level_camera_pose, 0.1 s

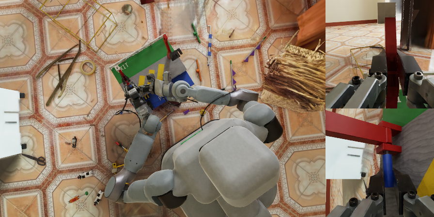R -171 1195 177, -90 44 9, 44 85 28, 11. L -205 1093 231, -51 -2 86, 86 1 51, 12. Camera 1533, 0 100 5, 100 0 0
R457799294410544509544585528011 L449773308449498586586501551012

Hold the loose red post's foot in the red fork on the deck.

R457799294411544509545585528026 L449773308449498586586501551010
